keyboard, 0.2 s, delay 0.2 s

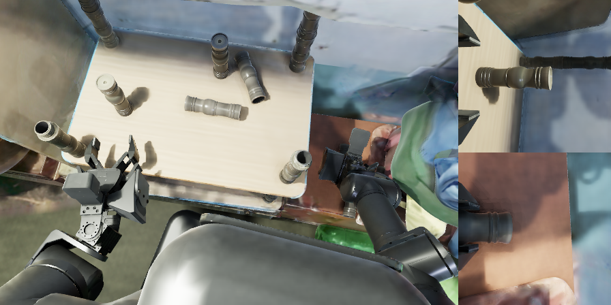R 393 1019 295, 25 84 47, 94 -10 -32, 37. L -261 658 234, -5 17 98, 100 0 6, 72. Camera 1038, 0 95 30, 100 0 0

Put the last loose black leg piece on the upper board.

R> a5 r31 s2 q2 x16 L> x1
